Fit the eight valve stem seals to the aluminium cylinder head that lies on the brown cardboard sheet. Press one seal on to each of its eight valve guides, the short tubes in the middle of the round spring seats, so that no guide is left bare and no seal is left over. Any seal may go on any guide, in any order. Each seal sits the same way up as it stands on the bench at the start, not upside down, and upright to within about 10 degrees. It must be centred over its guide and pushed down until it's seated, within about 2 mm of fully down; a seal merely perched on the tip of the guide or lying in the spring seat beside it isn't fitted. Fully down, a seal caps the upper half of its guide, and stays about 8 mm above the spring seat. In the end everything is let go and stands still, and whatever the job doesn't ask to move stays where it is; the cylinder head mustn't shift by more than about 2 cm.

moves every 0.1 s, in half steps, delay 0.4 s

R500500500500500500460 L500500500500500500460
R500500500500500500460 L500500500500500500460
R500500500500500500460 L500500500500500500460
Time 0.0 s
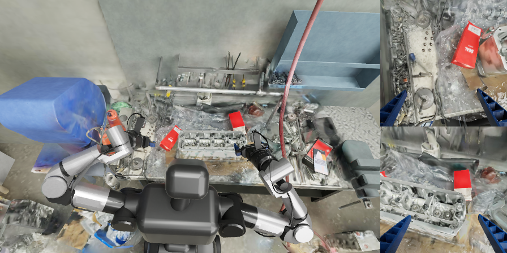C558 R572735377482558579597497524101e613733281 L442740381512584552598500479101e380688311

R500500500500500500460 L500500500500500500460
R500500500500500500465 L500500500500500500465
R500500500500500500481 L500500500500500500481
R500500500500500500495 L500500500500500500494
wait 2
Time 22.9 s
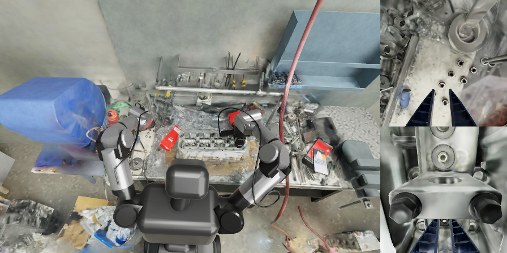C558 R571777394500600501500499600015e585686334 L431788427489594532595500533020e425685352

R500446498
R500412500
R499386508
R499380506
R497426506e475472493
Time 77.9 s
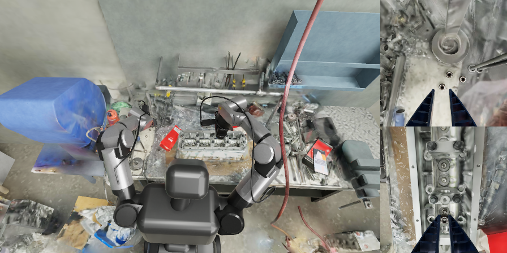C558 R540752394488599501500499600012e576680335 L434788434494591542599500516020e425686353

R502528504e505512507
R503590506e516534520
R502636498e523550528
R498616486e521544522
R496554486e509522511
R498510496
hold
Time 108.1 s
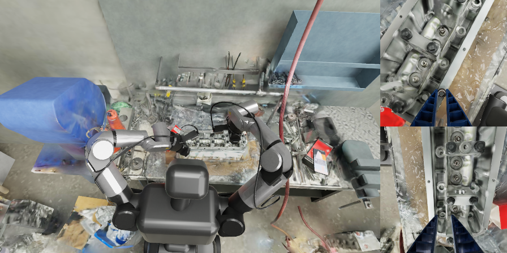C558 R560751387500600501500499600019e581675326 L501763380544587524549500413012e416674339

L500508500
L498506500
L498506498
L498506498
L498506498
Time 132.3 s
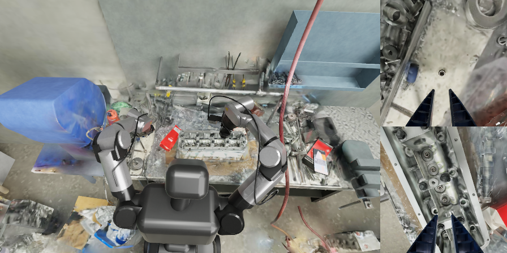C558 R545750394490599505532499595020e578680333 L431789416490597523591500541020e423682350

R401514443495476493500e434504520
R463508476498490496500e473504507
R494502497
hold
hold
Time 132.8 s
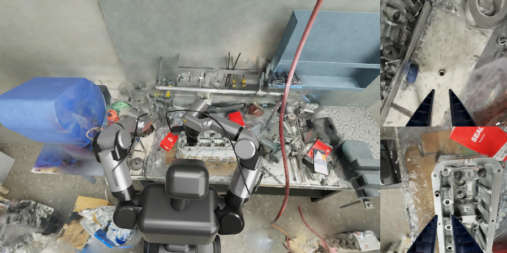C558 R504751382499600501503499600020e556678342 L431789416490597523591500541020e423682350

hold
R504530502e506516513
R502582502e518546534
R500594496e518556538
R499552490e508532521
R497512494
hold
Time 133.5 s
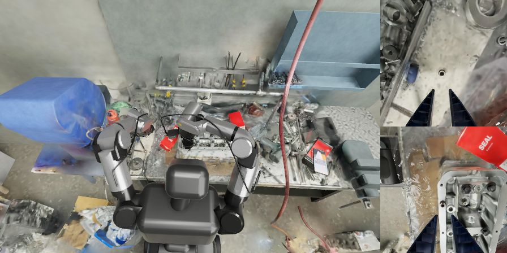C558 R501756381500600502501498600020e554680344 L431789416490597523591500541020e423682350

hold
hold
R500500498500498500480
R500500500500498500480
R500500500500500500489
R500500500500500500489
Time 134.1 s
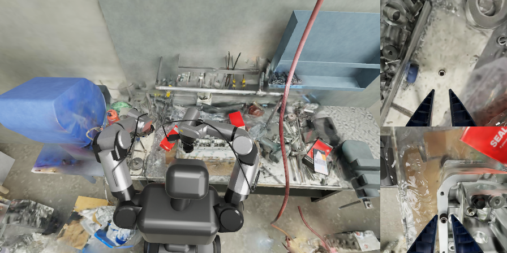C558 R501765380500600500500500600020e556686349 L431789416490597523591500541020e423682350

R500500500500500500489
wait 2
R500450500
R500402500
R494426505
R496476504e492480487
Re495488491
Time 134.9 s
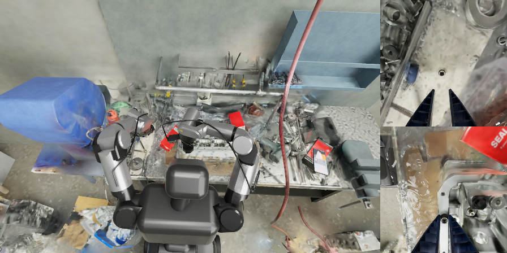C558 R501763380500600500500500600012e556685348 L431789416490597523591500541020e423682350

hold
hold
hold
R510500531502500500490e498502502
R534500587508500501490e495510509
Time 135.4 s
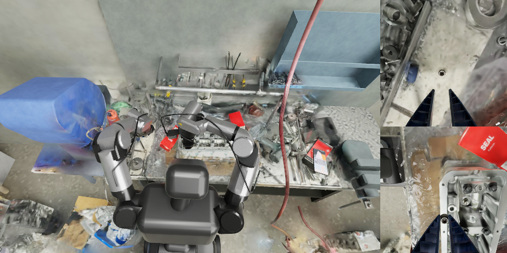C558 R501752380500600500500500600011e554681345 L431789416490597523591500541020e423682350

R547500597510502499490e497512508
R530502551506504499490e499506506
R507502509
hold
hold
hold
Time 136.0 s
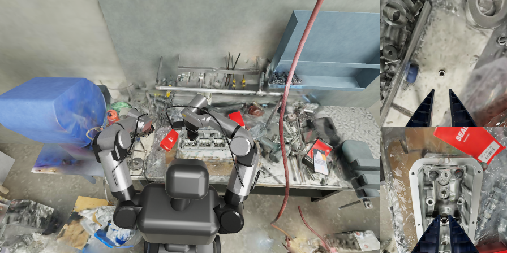C558 R507752394500600505499495600011e553682347 L431789416490597523591500541020e423682350

R504530504500502498490e503514510
R505592506e515548528
R502638498e527574541
R496616486e524566531
R496554486e512532515
R495512494
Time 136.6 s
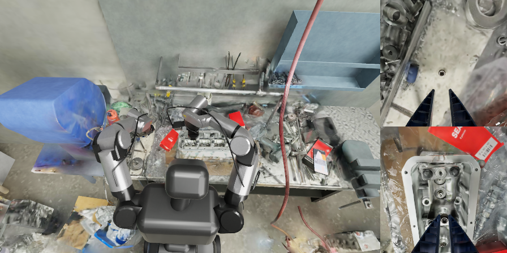C558 R508757396500600507501493600011e554684348 L431789416490597523591500541020e423682350

hold
hold
hold
R498502498
R498506498
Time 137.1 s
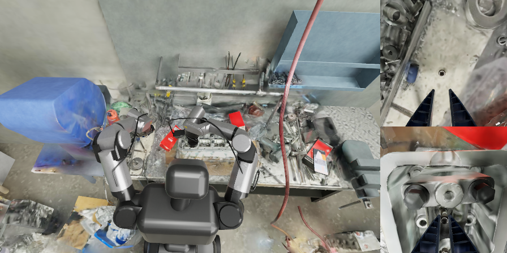C558 R507774394501600506500494600011e558694353 L431789416490597523591500541020e423682350

R500508498
R500510500
R500510500e495488494
R502510498e495486494
R504506502
R502508500
R500506500
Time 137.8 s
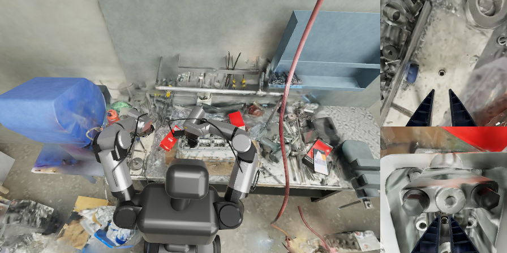C558 R507776394500600505500495600011e558695353 L431789416490597523591500541020e423682350

R500504500
R500504500
R500504498
R500504498
R500504500
R500504500
R500504498
R500502498500498500514
R500500500500498500510
R502498498498500500506
R502498496
R502492496
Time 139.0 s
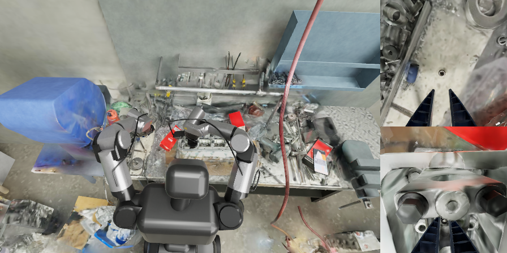C558 R507777394500600506500494600012e557693353 L431789416490597523591500541020e423682350

R502486496
R500448498e494466483
R500412500e489452475
R501386506
R500380504
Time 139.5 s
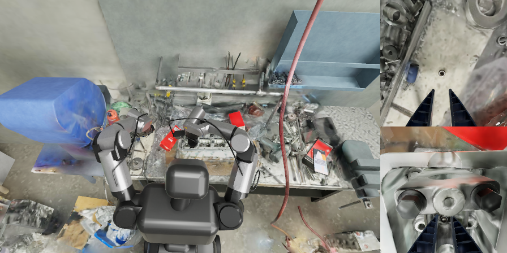C558 R507776394500600506500494600018e557692352 L431789416490597523591500541020e423682350

R496426504
R494478505e493484489
Re497492494
hold
hold
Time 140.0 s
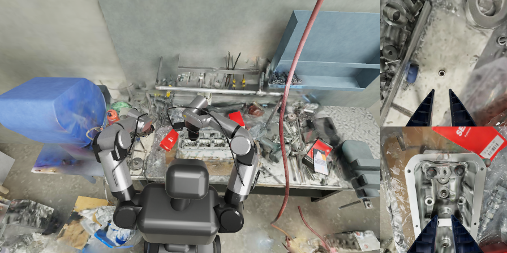C558 R508753394500600505500495600019e554684348 L431789416490597523591500541020e423682350

hold
hold
hold
R519496504502500500500e511494493
R568486512506500495500e538482480
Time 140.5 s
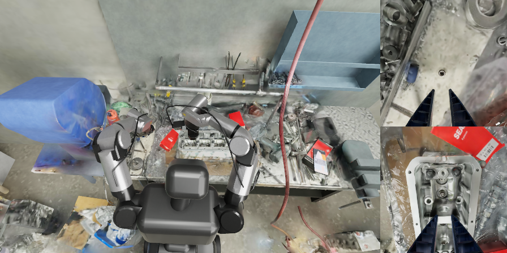C558 R507752394500600505500495600019e554682346 L431789416490597523591500541020e423682350

R631476517507502491500e568472460
R674474510507504491500e592470441
R690482490504504496500e604476428
R681496467498504502500e603488420
R652512452495502507500e594500425
R609522451493500509500e574510439
R558518465495500509500e546510460
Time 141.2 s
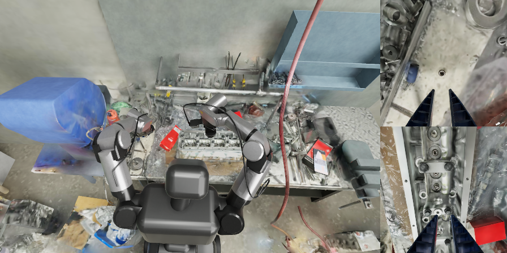C558 R535748396505599509499491600019e568678338 L431789416490597523591500541020e423682350

R520508486e518504484
R504502498
hold
hold
hold
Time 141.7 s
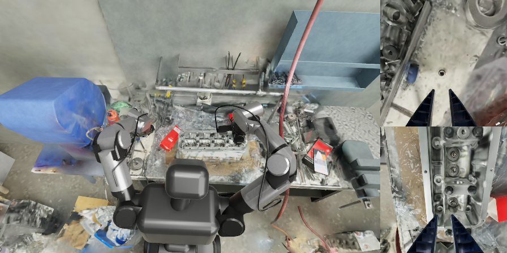C558 R564751387500600505500495600019e586678323 L431789416490597523591500541020e424683350

L497520510e507512511
L487556528e520540534
L481568528e520548538
L485540512e510528519
L496510504
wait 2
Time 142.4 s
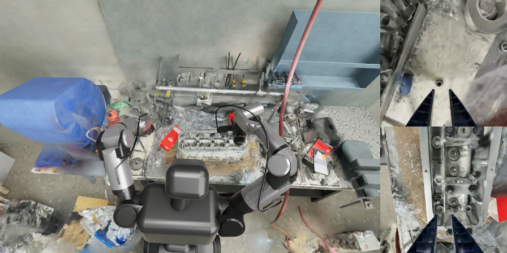C558 R565751387500600505500495600019e587678323 L430796420490597523592499540020e425686353

hold
hold
L500500498500500500480
L500500500500500500480
L500500500500500500489
L500500500500500500489
